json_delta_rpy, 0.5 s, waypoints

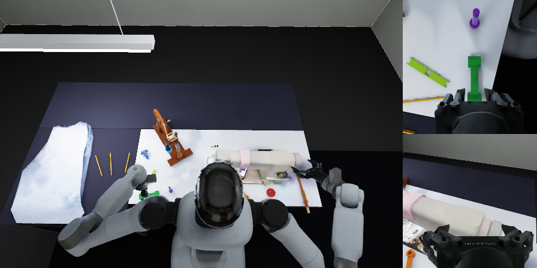R 295 -461 322, 74 33 -59, 39 -92 -3, 102. L 195 382 70, -1 4 -100, -98 -21 0, 40. Camera -170 42 1427, 50 1 -87, 1 -100 0

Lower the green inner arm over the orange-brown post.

{"left": {"position": {"x": 0.7, "y": -8.3, "z": -13.1}, "rotation": {"roll": -0.2, "pitch": 0.0, "yaw": -0.2}}}
